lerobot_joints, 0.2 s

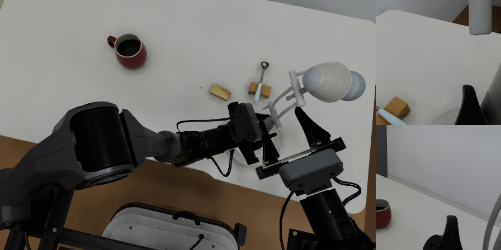R joints 51 55 -4 32 -44 -30, 227 -144 353, 86 50 -10, 51 -85 14, 59. L joints -59 134 -58 0 -51 1, 266 -165 160, 45 -82 -35, -88 -48 -2, 39. Camera 69 -13 852, 23 5 -97, 20 -98 0
{"right_j1.pos": 50.5, "right_j2.pos": 55.1, "right_j3.pos": -4.0, "right_j4.pos": 31.6, "right_j5.pos": -44.3, "right_j6.pos": -30.2, "right_grip.pos": 59, "left_j1.pos": -59.3, "left_j2.pos": 134.5, "left_j3.pos": -58.5, "left_j4.pos": 0.4, "left_j5.pos": -51.1, "left_j6.pos": 1.5, "left_grip.pos": 39}

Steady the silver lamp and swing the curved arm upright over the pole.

{"right_j1.pos": 59.9, "right_j2.pos": 38.8, "right_j3.pos": -6.4, "right_j4.pos": 71.4, "right_j5.pos": -33.9, "right_j6.pos": -63.8, "right_grip.pos": 60, "left_j1.pos": -59.0, "left_j2.pos": 134.3, "left_j3.pos": -58.3, "left_j4.pos": -0.1, "left_j5.pos": -51.5, "left_j6.pos": 0.6, "left_grip.pos": 64}
